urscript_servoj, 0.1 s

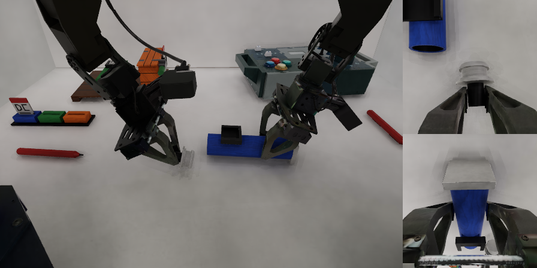R joints 27 18 48 52 20 75, 250 -94 25, 3 34 -94, -99 11 1, 44. L joints -27 17 54 99 -28 -35, 209 82 39, -3 -49 -87, -100 9 -2, 17. Camera -111 29 324, 80 1 -60, 0 -100 -1
servoj([0.4673, 0.3215, 0.8328, 0.9021, 0.3515, 1.3065]) # right
rq_move(91) # right
servoj([-0.4688, 0.3019, 0.9476, 1.7331, -0.4831, -0.6142]) # left
rq_move(192) # left

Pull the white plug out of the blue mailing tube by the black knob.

rq_move(133) # right
servoj([-0.4816, 0.3499, 0.9438, 1.6727, -0.4778, -0.5482]) # left
rq_move(246) # left
